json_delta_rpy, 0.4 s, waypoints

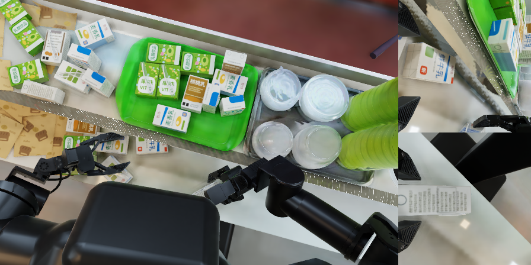R 136 -112 40, -28 32 -91, 75 66 0, 57. L 186 204 62, 46 -77 -43, -86 -51 0, 81. Camera 165 -42 1144, 12 3 -99, 25 -97 0

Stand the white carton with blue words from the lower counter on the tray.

{"right": {"position": {"x": -0.2, "y": 0.8, "z": -2.7}, "rotation": {"roll": 0.1, "pitch": 0.1, "yaw": 0.1}, "grip": 0.28}, "left": {"position": {"x": 0.1, "y": -0.1, "z": 0.1}}}
